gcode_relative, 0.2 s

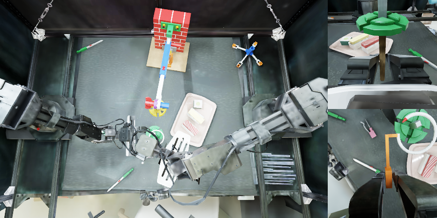R -162 -25 227, 13 25 -96, 91 -41 2, 8. L -86 19 96, 0 -96 -27, -100 0 -2, 10. Camera -165 -10 877, 23 -1 -97, -1 -100 1

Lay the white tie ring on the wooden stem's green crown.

T1 G91 G1 X2.3 Y0.9 Z-7.6 A-0.6 B-0.2 C-0.3 S0.0
T2 G91 G1 X0.0 Y0.0 Z0.0 A0.0 B0.0 C0.0 S0.0
